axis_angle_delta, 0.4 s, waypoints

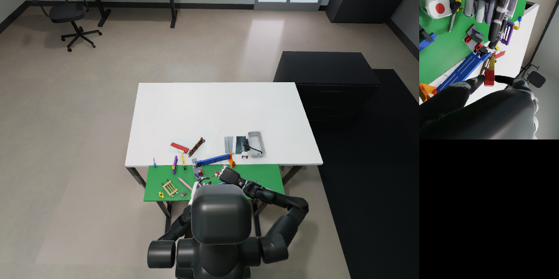R 390 -27 198, 58 54 -61, 9 70 71, 13, tips 3 95 165, 2 130 184, -10 96 122, -27 101 119, -48 106 117. L 367 11 169, 38 -79 47, 91 24 -35, 22, tips -4 103 163, -3 146 171, 7 110 114, 24 113 115, 42 111 114. Camera -88 40 1249, 56 -3 -83, -4 -100 1

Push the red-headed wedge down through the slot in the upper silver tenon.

right position: 0.0 0.0 -0.1; rotation: -0.57 -0.11 -0.82 0.1; gripper: 0.0; thumb: 0.0 0.0 0.0
left position: 1.0 0.4 0.2; rotation: 0.25 -0.95 -0.21 12.9; gripper: 2.0; thumb: 0.0 0.1 0.0
